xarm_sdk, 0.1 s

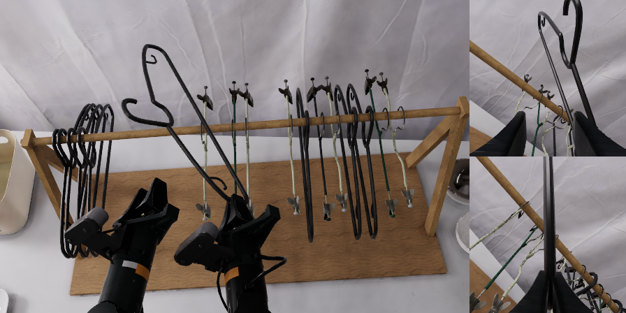R 361 84 405, 96 20 -18, 27 -63 73, 4. L 354 216 443, 99 -1 -12, 8 -72 69, 36. Camera 10 -1 1075, 55 12 -83, 10 -99 -8
right.set_servo_cartesian([360.9, 84.1, 404.9, 103.9, -41.6, 92.3])
right.set_gripper_position(32)
left.set_servo_cartesian([354.1, 215.6, 443.0, 99.7, -45.8, 82.7])
left.set_gripper_position(304)

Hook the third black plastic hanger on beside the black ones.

right.set_servo_cartesian([367.5, 95.0, 404.3, 102.7, -41.0, 92.7])
right.set_gripper_position(0)
